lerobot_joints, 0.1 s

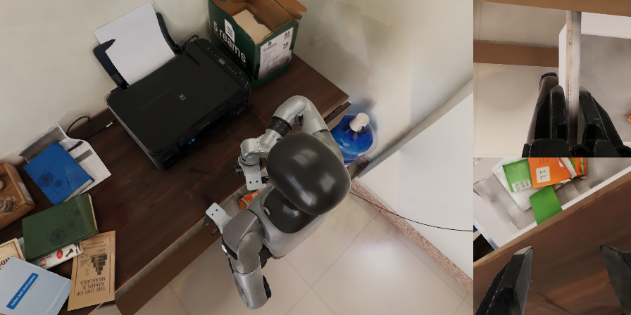R joints -85 -35 87 -36 -8 45 74, 176 -23 63, 1 0 -100, 43 90 1, 56. L joints 32 16 -16 -36 -39 48 34, 113 130 -65, 46 -2 -89, 14 -99 9, 7. Camera -69 200 896, 34 -25 -91, -58 -81 0
{"right_j1.pos": -84.6, "right_j2.pos": -35.4, "right_j3.pos": 86.8, "right_j4.pos": -36.4, "right_j5.pos": -8.0, "right_j6.pos": 44.5, "right_j7.pos": 73.9, "right_grip.pos": 69, "left_j1.pos": 31.6, "left_j2.pos": 16.5, "left_j3.pos": -15.6, "left_j4.pos": -35.8, "left_j5.pos": -38.7, "left_j6.pos": 48.1, "left_j7.pos": 34.4, "left_grip.pos": 8}

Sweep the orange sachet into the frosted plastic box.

{"right_j1.pos": -84.7, "right_j2.pos": -35.3, "right_j3.pos": 86.8, "right_j4.pos": -37.3, "right_j5.pos": -6.0, "right_j6.pos": 44.3, "right_j7.pos": 73.4, "right_grip.pos": 69, "left_j1.pos": 31.6, "left_j2.pos": 16.5, "left_j3.pos": -15.6, "left_j4.pos": -35.8, "left_j5.pos": -38.7, "left_j6.pos": 48.1, "left_j7.pos": 34.4, "left_grip.pos": 0}
